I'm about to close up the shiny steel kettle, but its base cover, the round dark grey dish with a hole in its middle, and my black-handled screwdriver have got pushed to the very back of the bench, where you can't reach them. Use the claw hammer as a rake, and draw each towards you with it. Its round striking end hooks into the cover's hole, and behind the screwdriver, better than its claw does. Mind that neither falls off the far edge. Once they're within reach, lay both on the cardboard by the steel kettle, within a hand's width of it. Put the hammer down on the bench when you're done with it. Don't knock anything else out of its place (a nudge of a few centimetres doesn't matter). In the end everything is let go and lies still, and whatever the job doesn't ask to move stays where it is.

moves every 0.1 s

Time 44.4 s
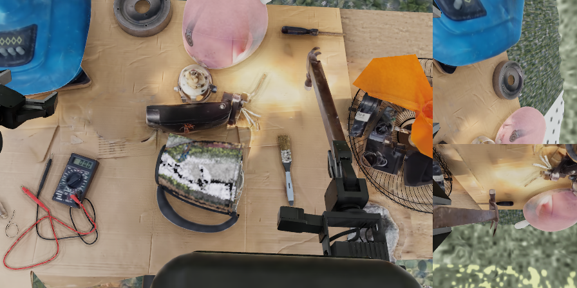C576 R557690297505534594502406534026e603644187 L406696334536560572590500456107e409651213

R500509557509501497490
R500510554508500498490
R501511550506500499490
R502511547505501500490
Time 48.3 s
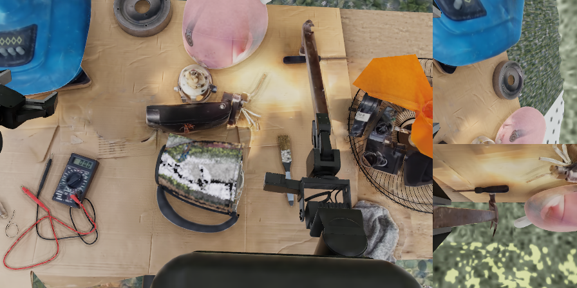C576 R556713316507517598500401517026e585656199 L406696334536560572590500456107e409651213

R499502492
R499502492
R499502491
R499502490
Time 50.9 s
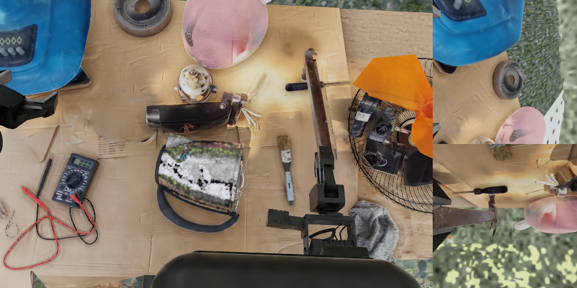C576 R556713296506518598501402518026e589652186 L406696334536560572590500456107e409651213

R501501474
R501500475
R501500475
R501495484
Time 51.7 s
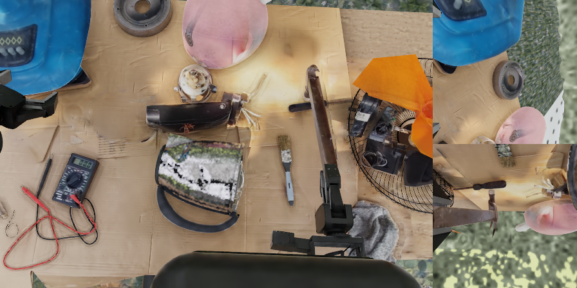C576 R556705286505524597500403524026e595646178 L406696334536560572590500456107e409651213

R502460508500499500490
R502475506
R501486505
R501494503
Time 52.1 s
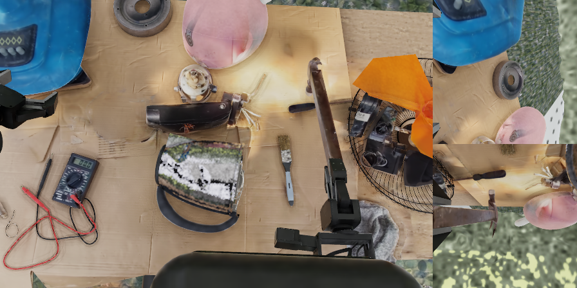C576 R557698287504525597500403525026e599643178 L406696334536560572590500456107e409651213

R501494503
R501493504
R501493504
R501494504
R501496503
R501497502
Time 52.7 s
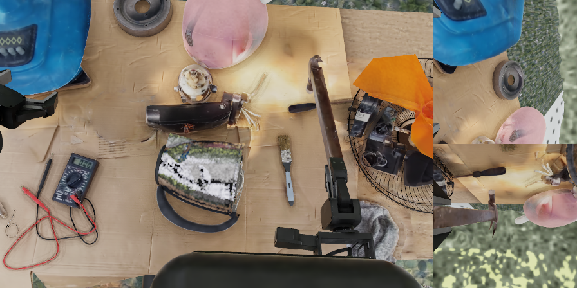C576 R557697288504524597500403524026e599644178 L406696334536560572590500456107e409651213

R501498501
hold
hold
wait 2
R497491502499498500490
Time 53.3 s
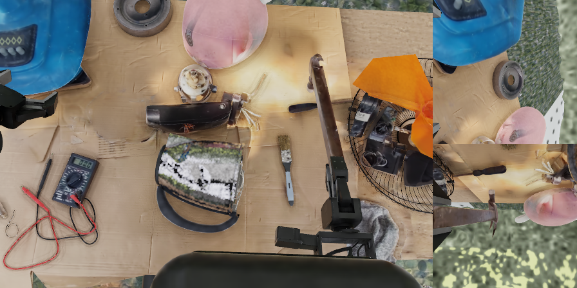C576 R557696288504524597500403524026e600643179 L406696334536560572590500456107e409651213

R494483503498497500490
R489469505497494500490
R485461506495492500490
R477453509495490499490
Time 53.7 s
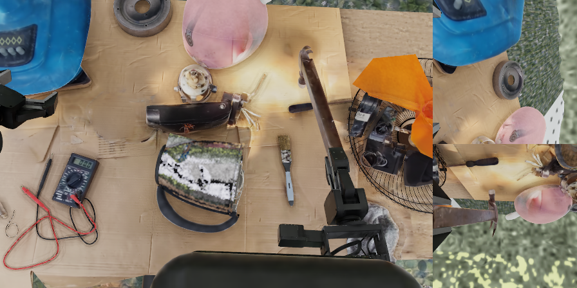C576 R552684291496530595496405530026e606640182 L406696334536560572590500456107e409651213

R471452510495489499490
R462458512495486500490
R456464514495485500490
R451472518496485499490
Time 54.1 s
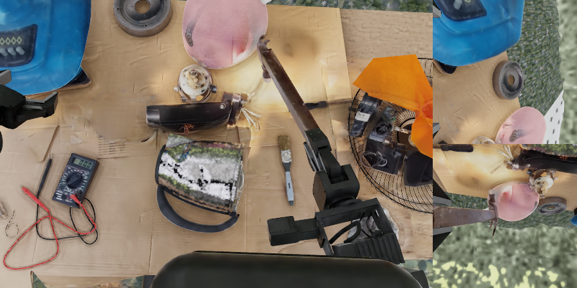C576 R537669295479539590488408537026e609640191 L406696334536560572590500456107e409651213

R449476523498486500490
R450482531499487500490
R454488537499488500490
R459492545499490500490
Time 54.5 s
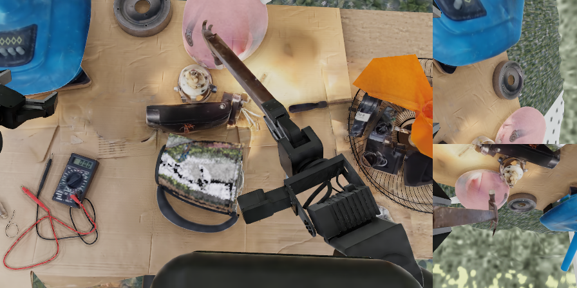C576 R518664308463542583481409537026e602647207 L406696334536560572590500456107e409651213

R461494549500491501490
R463498551501492501490e468511545
R464501551501493501490e467508544
R466508551501495501490
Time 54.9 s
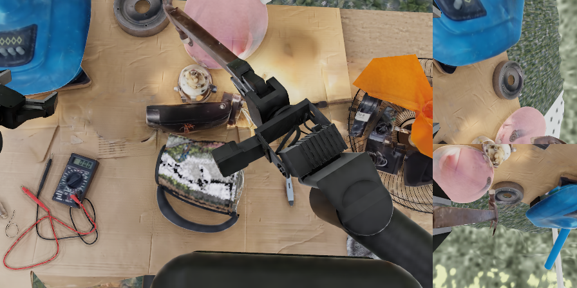C576 R505665328454541579477409534026e591651225 L406696334536560572590500456107e409651213

R466512551501495501490
R465518548500495501490
R466521546501496501490
R468522543501497501490
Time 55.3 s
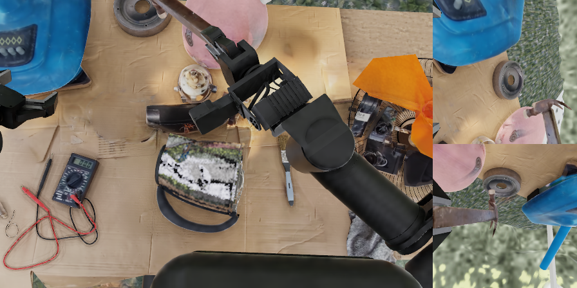C576 R493673347449538577476408530026e578650240 L406696334536560572590500456107e409651213

R469524539
R471524533499499501490
R473524529500499502490
R476522523e470482526
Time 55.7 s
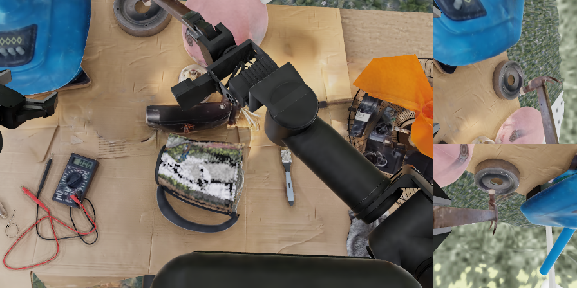C576 R484682360447537577477407528026e566646250 L406696334536560572590500456107e409651213

R480520519e472481525
R485514514
R487510510
R491505504
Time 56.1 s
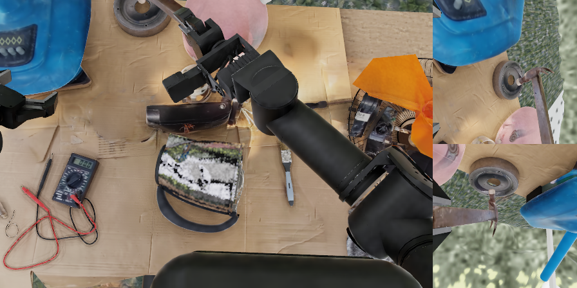C576 R479688366447537577477407528026e557641258 L406696334536560572590500456107e409651213

R494501501
R496500499
R496500499
R496500498
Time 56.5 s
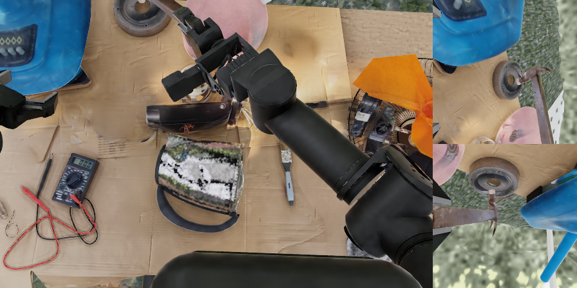C576 R479689367447537577477407529026e556640258 L406696334536560572590500456107e409651213

R496499498
R497499499
R498499499
hold
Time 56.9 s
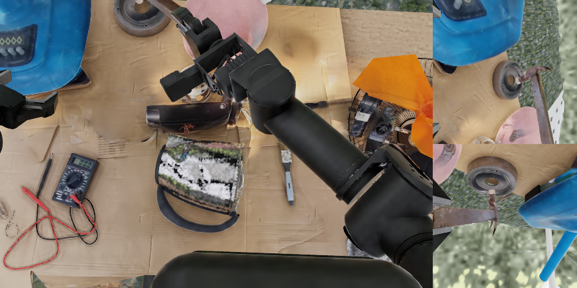C576 R478688366447537576477407529026e556640258 L406696334536560572590500456107e409651213

hold
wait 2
R501507501
R501513503
R502518503
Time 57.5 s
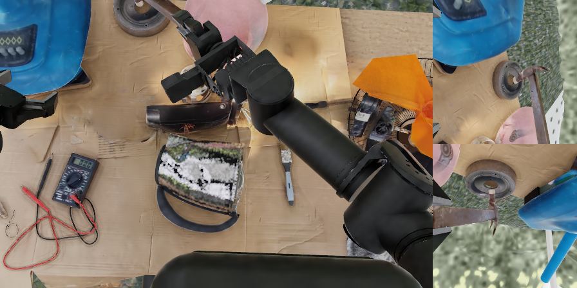C576 R478692367447537576479407530026e555638260 L406696334536560572590500456107e409651213

R503517502
R504515500501499497490
R505514498502499497490
R503512492
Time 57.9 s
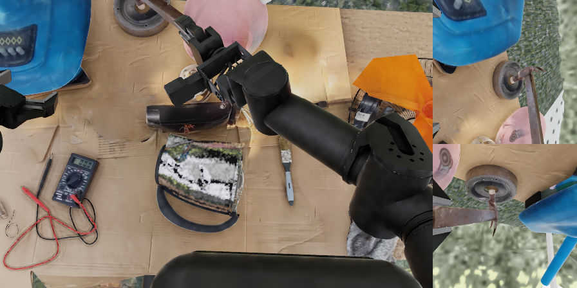C576 R479697366447536577479407529026e555634264 L406696334536560572590500456107e409651213

R502513486499499497490
R500508480498498498490
R498503477
R497500473499497499490
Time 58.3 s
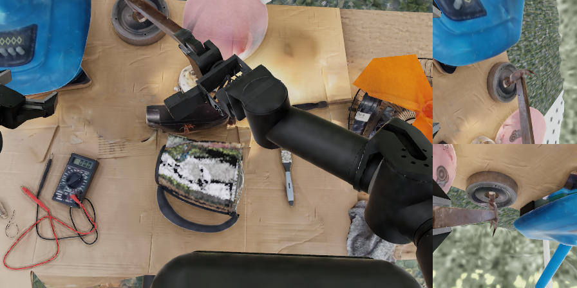C576 R478699358446539575476408530026e561636262 L406696334536560572590500456107e409651213

R497500470499496499490
R498499469499496499490
R499499470499497498490
R498499470499496498490
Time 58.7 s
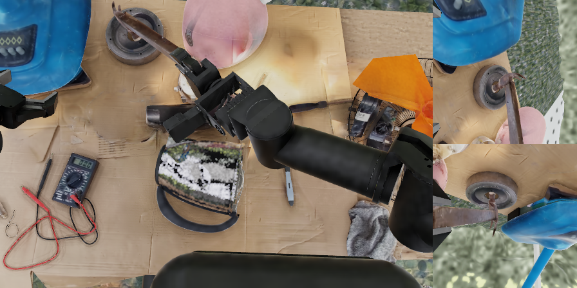C576 R476698346443541571473409530026e570638260 L406696334536560572590500456107e409651213

R497499469499496499490
R497499469499496499490
R498499470499497498490
R498498470499497498490
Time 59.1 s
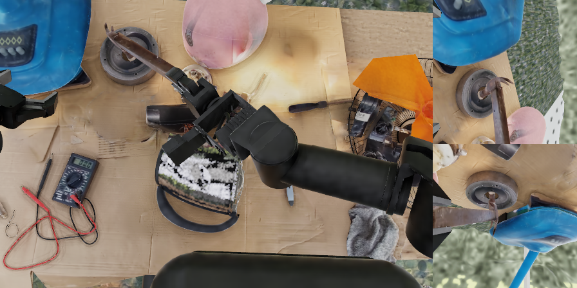C576 R475697334440543568470410530026e575639257 L406696334536560572590500456107e409651213

R498499469499496499490
R497499470499496499490
R497499471499497498490
R498495482
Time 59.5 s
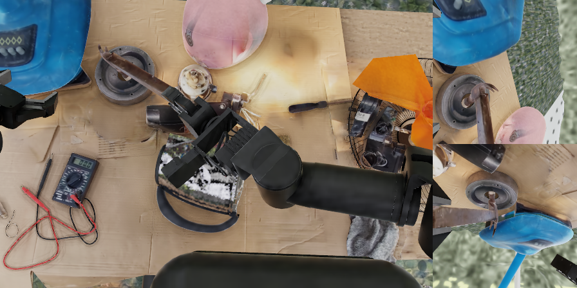C576 R473695323438545564467411531026e579640255 L406696334536560572590500456107e409651213

R497492492499498499490
R498483503
R498475508
R502463507502503501490
